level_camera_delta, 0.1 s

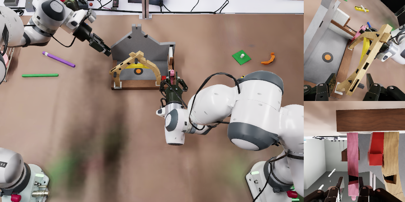R 114 1025 660, 0 -1 100, -100 1 0, 30. L -190 922 718, 73 63 -28, 17 -56 -81, 59. Camera 1147, 1 89 45, 100 -1 0

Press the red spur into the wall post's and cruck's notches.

R497492500499499501499 L500500500500500500501
